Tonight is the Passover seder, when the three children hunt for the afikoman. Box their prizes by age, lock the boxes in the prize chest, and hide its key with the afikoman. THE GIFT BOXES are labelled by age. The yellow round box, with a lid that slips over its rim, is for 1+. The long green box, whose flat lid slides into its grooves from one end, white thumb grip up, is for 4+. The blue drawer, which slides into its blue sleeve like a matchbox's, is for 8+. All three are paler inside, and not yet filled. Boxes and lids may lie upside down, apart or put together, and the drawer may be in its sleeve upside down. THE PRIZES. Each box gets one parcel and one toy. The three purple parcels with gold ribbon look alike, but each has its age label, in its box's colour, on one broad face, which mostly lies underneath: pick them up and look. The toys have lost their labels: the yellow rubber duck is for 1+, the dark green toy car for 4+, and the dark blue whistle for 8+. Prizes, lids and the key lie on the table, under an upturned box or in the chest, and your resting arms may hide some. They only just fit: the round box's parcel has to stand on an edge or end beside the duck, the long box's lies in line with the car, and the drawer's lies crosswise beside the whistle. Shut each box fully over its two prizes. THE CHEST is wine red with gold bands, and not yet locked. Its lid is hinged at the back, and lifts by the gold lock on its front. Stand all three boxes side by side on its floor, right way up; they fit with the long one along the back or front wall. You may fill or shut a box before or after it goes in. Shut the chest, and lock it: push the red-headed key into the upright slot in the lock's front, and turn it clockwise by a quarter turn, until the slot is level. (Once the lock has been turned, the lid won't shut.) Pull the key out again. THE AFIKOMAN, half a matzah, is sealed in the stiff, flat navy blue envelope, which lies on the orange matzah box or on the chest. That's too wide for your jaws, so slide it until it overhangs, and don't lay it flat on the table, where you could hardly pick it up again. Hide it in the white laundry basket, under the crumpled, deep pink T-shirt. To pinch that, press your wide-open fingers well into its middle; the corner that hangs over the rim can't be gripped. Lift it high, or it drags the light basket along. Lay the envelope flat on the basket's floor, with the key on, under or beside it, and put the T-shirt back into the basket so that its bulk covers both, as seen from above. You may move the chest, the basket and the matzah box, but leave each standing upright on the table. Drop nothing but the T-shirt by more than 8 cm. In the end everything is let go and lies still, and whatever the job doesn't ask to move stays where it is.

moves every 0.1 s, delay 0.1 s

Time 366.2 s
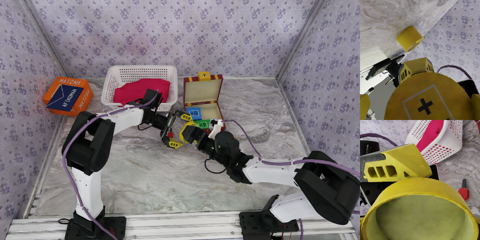C555 R512674358433526570551584517084 L513679359592533478539436566093

R499507499 L505491491500505496500
R499507499 L505491491500505496500
R500507499 L505491491500505496500
R500507499 L505491491500505496500
R500507499 L505491491500505496500
R500507499 L498490490500505496500
R499507499 L492489490499506496500
R499507499 L487487491499506496500
R500507500 L483484493498505496500
R502508501 L480484496498505495500
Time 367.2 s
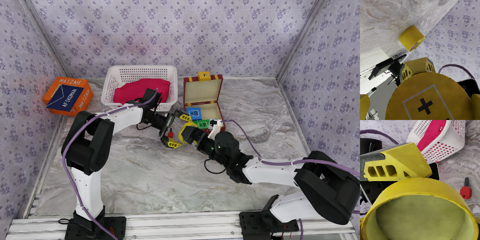C555 R511673357432526568550585518084 L512678358591535477541435564093

R503509502498502498490 L478483498497504495500
R503509502498502498490 L477484501497502495500
R503509501498502498490 L476488503495501496500
R502509501497502498490 L476493507495499497500
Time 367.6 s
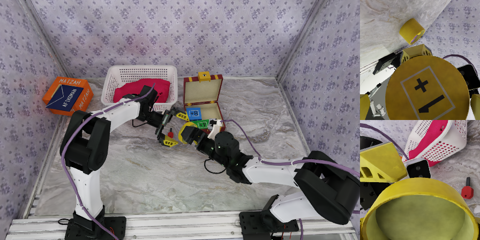C555 R511674357431526568550585518084 L509673357591532473542432560093

R502504501 L474498515495497500500
R502499501 L475506516494495502500
R501497501 L478511515493495504500
R501497501 L481518511491495505500
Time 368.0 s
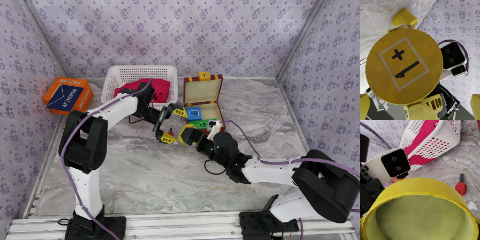C555 R511676356432529567552584516084 L507667357592528472540427556093

R500497501 L483518512491495505500
R500497500 L484518513492495505500
R500497500 L484518513492495505500
R499497500 L486518512492495505500
